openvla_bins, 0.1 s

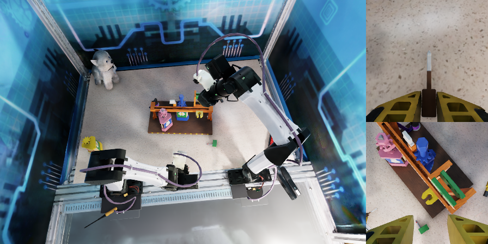R 89 -101 809, -36 11 93, 64 -69 33, 28. L -13 211 958, 13 -18 97, 99 13 -11, 11. Camera 982, -2 -47 -89

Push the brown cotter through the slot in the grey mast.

128 128 128 128 128 128 78 128 128 128 128 128 128 0
